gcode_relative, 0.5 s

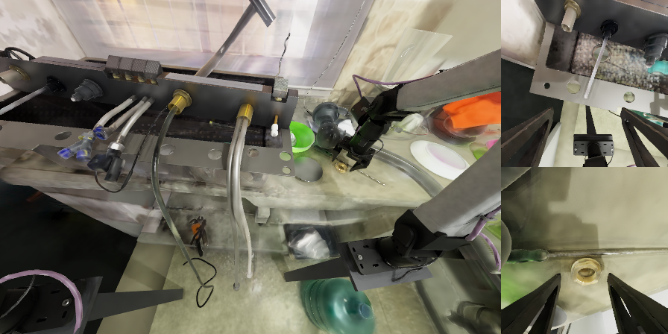R 296 -434 26, 0 1 -100, -74 -67 0, 63. L 271 442 314, 45 -1 -89, 1 -100 2, 90. Camera -17 -15 463, 59 -13 -80, -13 -99 6

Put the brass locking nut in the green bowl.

T1 G91 G1 X-0.6 Y0.5 Z-1.0 A0.0 B0.0 C0.0 S64.1
